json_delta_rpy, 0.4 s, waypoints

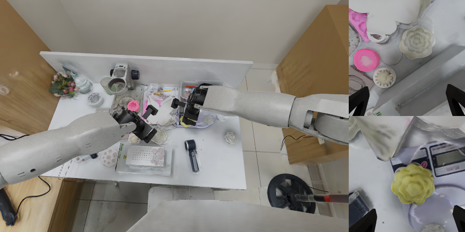R 516 -17 115, 4 15 -99, 96 -26 0, 89. L 414 193 184, 18 -15 -97, -64 -77 0, 89. Base. Head 0 66. Camera 160 60 935, 40 0 -92, 1 -100 1

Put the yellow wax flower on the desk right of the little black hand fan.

{"right": {"position": {"x": 14.4, "y": 12.3, "z": -6.3}, "grip": 1.00}, "left": {"position": {"x": 0.7, "y": 0.0, "z": 0.5}, "rotation": {"roll": 0.0, "pitch": 0.1, "yaw": 0.0}}, "base": {"forward": -0.2, "left": 0.1, "turn_left": 0.1}}
